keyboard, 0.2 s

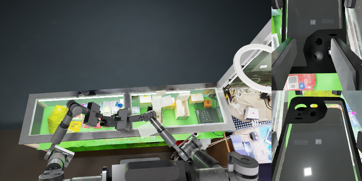R -187 1275 377, -82 56 7, 9 0 100, 73. L -248 1256 383, 49 87 -5, -11 0 -99, 31. Camera 1314, -1 90 44, 100 1 0

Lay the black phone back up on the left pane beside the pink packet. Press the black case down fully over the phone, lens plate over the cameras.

R> f1 x6 L> d1
